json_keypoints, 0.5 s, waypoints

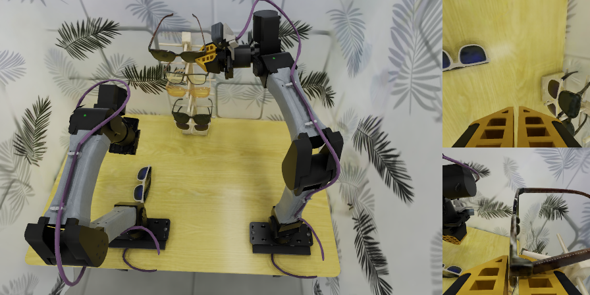R 347 28 420, 0 100 -8, 95 3 30, 5. L 215 234 218, 39 3 -92, 92 -10 39, 0. Camera -195 -49 871, 52 2 -86, 4 -100 0
{"right": {"points": [347.4, -91.1, 429.6, 335.2, 28.1, 415.9, 358.7, 28.8, 423.5]}, "left": {"points": [167.4, 229.9, 328.7, 223.8, 233.1, 222.4, 205.5, 235.1, 214.6]}}

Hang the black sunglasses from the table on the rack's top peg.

{"right": {"points": [359.7, -89.0, 411.9, 347.3, 29.9, 398.2, 366.8, 30.8, 402.2]}, "left": {"points": [167.4, 229.7, 328.7, 223.8, 232.9, 222.4, 205.5, 234.9, 214.6]}}
